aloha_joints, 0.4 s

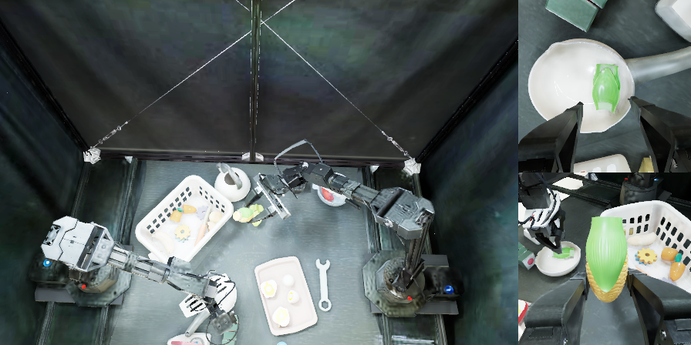R joints -42 18 13 82 69 -117, 146 10 192, -54 78 -31, 82 57 0, 33. L joints -12 10 22 0 57 41, -66 113 51, 0 -1 -100, -59 80 -1, 46. Camera -236 -7 1249, 44 -1 -90, 3 -100 3
[-0.206, 0.183, 0.388, -0.001, 0.990, 0.713, 0.74, -0.734, 0.307, 0.220, 1.427, 1.201, -2.037, 0.53]

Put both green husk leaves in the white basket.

[-0.202, 0.210, 0.399, -0.001, 0.950, 0.765, 0.75, -0.735, 0.321, 0.232, 1.430, 1.207, -2.031, 0.15]
